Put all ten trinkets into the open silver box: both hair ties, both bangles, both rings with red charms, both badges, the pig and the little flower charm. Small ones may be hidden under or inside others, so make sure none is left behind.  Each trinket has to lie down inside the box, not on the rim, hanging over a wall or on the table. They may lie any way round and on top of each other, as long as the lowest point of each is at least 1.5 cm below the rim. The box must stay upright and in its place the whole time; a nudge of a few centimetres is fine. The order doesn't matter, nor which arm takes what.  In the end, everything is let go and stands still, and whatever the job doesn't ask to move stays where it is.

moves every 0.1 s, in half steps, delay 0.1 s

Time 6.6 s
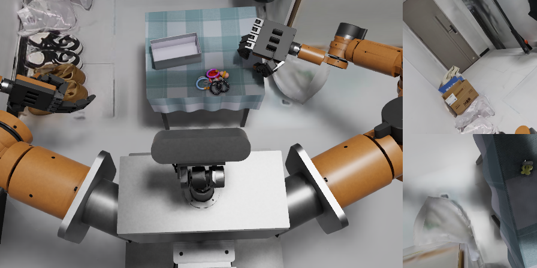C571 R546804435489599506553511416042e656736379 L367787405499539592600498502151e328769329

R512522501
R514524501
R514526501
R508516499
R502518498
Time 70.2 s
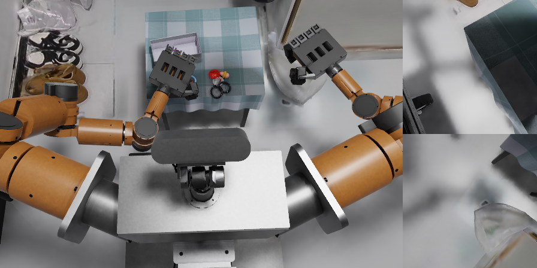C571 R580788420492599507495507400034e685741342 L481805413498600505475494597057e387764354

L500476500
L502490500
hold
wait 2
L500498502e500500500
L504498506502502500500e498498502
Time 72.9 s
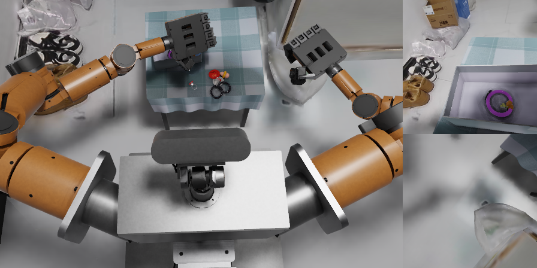C571 R580788420492599507495507400034e685741342 L488790443473586543559479578058e379749372

L459492521503520518500e487478517
L459492517503520518500e489478517
L457492513501518518500e489480515
L457492511501516516500e489482513
L459492509501516514500e489482513
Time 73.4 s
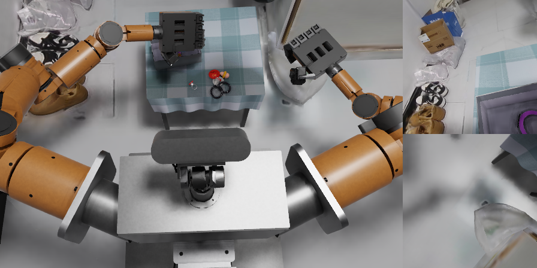C571 R580788420492599507495507400034e685741342 L477788447468580551576490564058e376744376

L460492507499514512500e491484511
L464492506499512510500e493486509
L468494504501510508500e492488507
L474494504500506506500e494490506
L482496503498504504500e498492504
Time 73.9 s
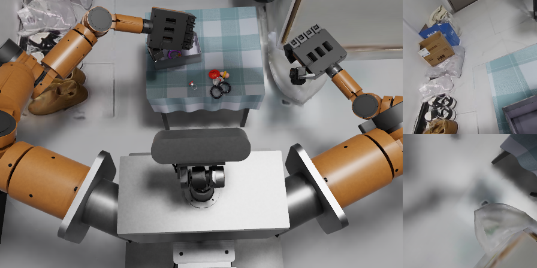C571 R580788420492599507495507400034e685741342 L468787448466577554584498555058e373740379

L490496501e500496502
L496498500e500498502
hold
hold
hold
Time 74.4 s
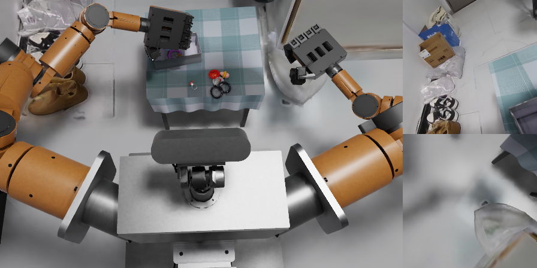C571 R580788420492599507495507400034e685741342 L466786448466577554584500554058e373739379

hold
L500512500
L500524500
L500520500
L500520500
L500524500
L500528498
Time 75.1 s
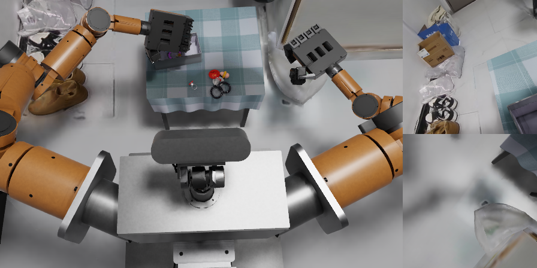C571 R580788420492599507495507400034e685741342 L466791448466577554585500553058e374741378

L502528498
L502522498
L500522498
L500526500
L500520500
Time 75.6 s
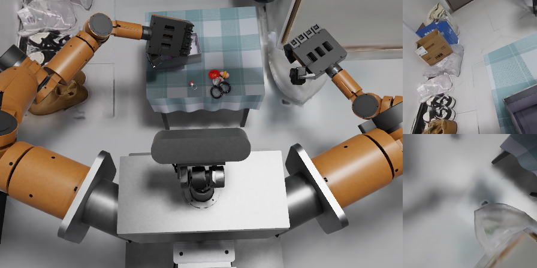C571 R580788420492599507495507400034e685741342 L466798448466577554585500553058e375744376

L500514498
L500512500
L500508500500502502514
L502502498500502502514
hold
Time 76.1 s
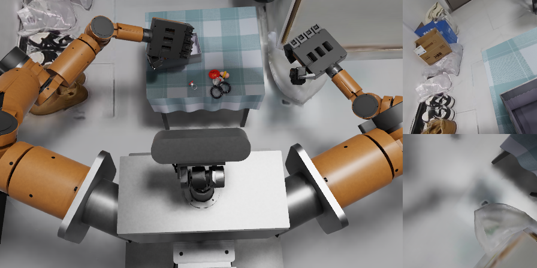C571 R580788420492599507495507400034e685741342 L466801448466577554585500553069e376745375

hold
hold
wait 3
L500488500
L500476500
L498480502
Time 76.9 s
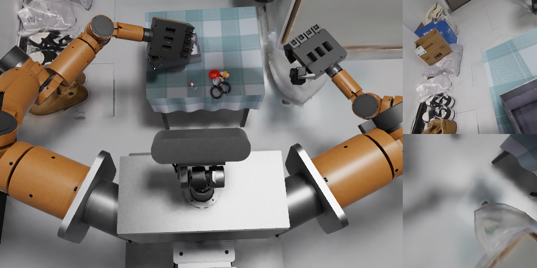C571 R580788420492599507495507400034e685741342 L466799448466577554585500553071e376744376

L498480502
L500474500
L500472502
L500472502
L500476500
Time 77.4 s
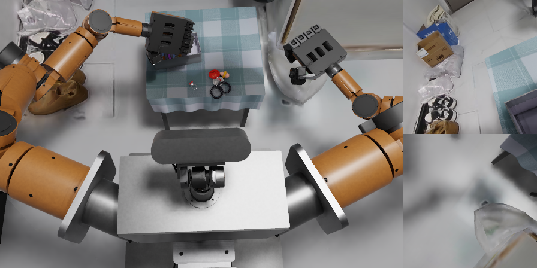C571 R580788420492599507495507400034e685741342 L466793448466577554585500553071e374742378

L498476500500500500495
L498474502500500500495
L500478502502500500495
L500490500502500500495
L498500500500500500495
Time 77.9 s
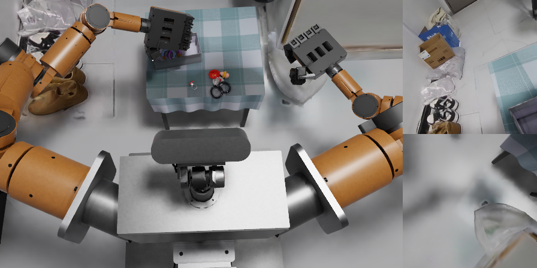C571 R580788420492599507495507400034e685741342 L466787448466576555585500553060e373739379

L500502500500500500495
L500500500500500500495
L500500500500500500495
L500500500500500500495
L500500500500500500495
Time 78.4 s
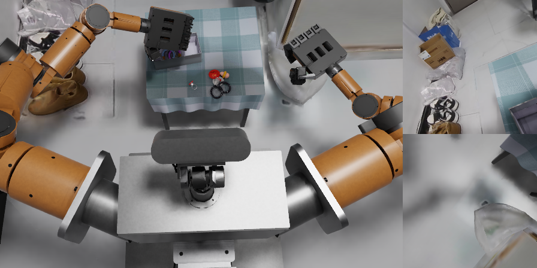C571 R580788420492599507495507400034e685741342 L466787448466576555585500553048e373739379

hold
hold
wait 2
L519510481493500492500e505514492
L563534431478502475500e518552471
L604556381463500456500e532590440
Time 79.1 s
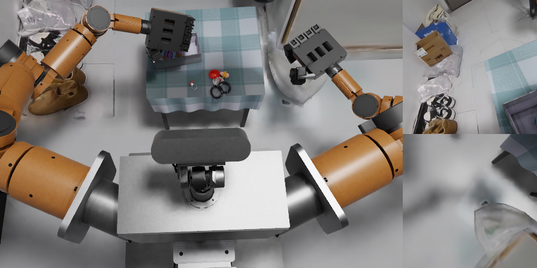C571 R580788420492599507495507400034e685741342 L470789444470581551585498553044e374743376

L613558358450494445500e536608413
L591548367446486444500e533604399
L560534404453482453500e525582404
L530524444470486472500e518548435
L511510479487494489500e506518474
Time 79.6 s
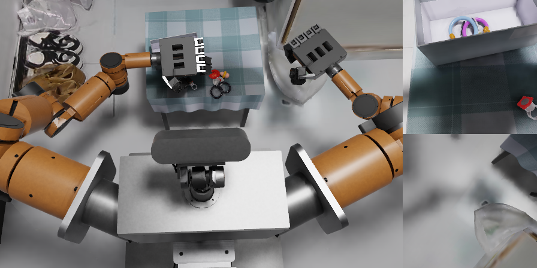C571 R580788420492599507495507400034e685741342 L492800415509599514575484565044e382765357

L502502494
hold
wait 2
L496510504
L491520509
L493520509
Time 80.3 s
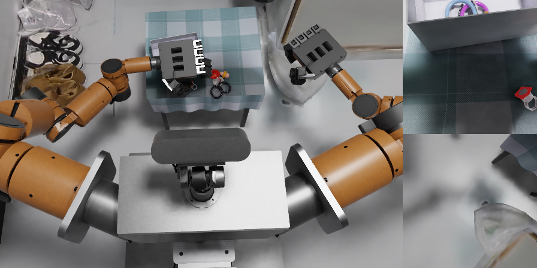C571 R580788420492599507495507400034e685741342 L492802413512599510573484566044e383767354

L495520508
L493522509
L492524507
L492526507
L494518506
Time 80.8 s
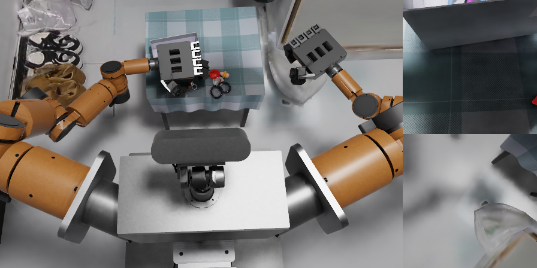C571 R580788420492599507495507400034e685741342 L490809416512599510573484566044e385766354

L498518502
L500524500
L502516500
L502510500
L500512500
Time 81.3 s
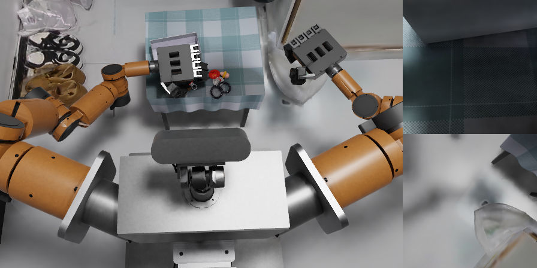C571 R580788420492599507495507400034e685741342 L490813416512599510573484566044e388766354

L502508502500500500495
L504504504500500500495
L504502504500500500495
L502502502500500500495
L502502502500500500495
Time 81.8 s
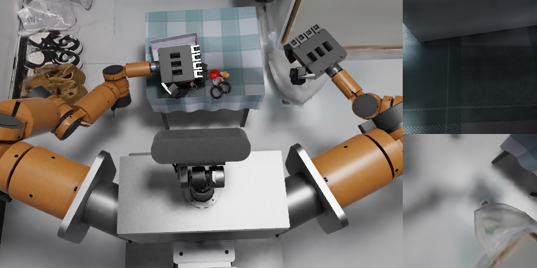C571 R580788420492599507495507400034e685741342 L490815417512599510573484566033e390765355

L502500500500500500495
L500500500500500500495
L500500500500500500495
L500500500500500500495
L500500500500500500495
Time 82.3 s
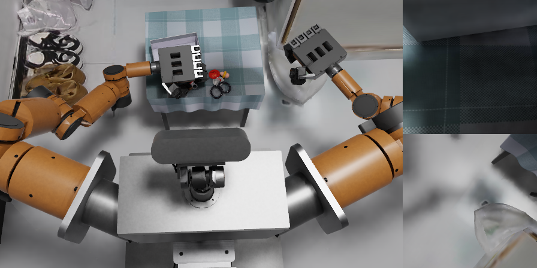C571 R580788420492599507495507400034e685741342 L491815417512599510573484566022e390764355

hold
hold
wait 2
L500500500500500500495
L500500500500500500495
hold
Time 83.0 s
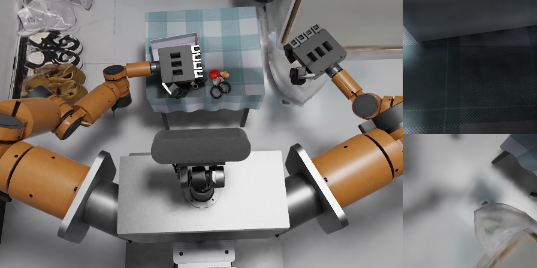C571 R580788420492599507495507400034e685741342 L491815417512599510573484566013e390765355

hold
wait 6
L500488500
L500476500
L498482500
L498482500
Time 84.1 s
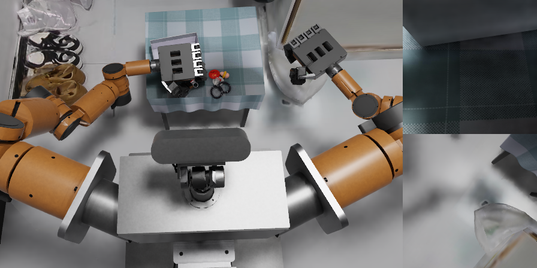C571 R580788420492599507495507400034e685741342 L491812417512599510573484566013e388765355

L500476500
L500474500
L500472500
L500478500
L498478502
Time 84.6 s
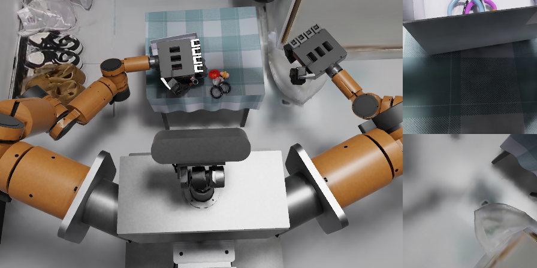C571 R580788420492599507495507400034e685741342 L491806417512599510573484566013e385766355

L498474500
L500482500
L500494500
hold
hold
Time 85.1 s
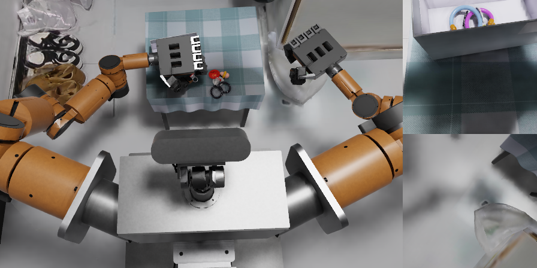C571 R580788420492599507495507400034e685741342 L491801417512599510573484566013e383765356

hold
L498498504502500502500e500498504
L491494513505504508500e499490514
L482488525509508515500e500478530
L471484540511510521500e499468540
L457482549512508527500e499460546
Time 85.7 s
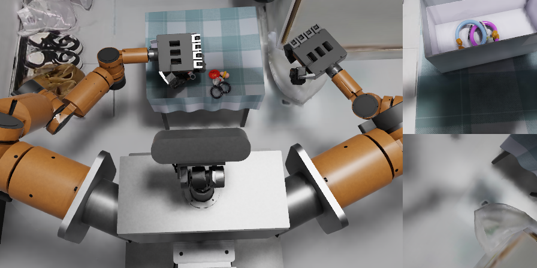C571 R580788420492599507495507400034e685741342 L488800420504599514577488562013e383762360

L446478560512506531500e497454548
L434476565512504533500e497448550
L426474567510500533500e495448546
L424472565506496534500e497448542
L430472557504494528500e496454534
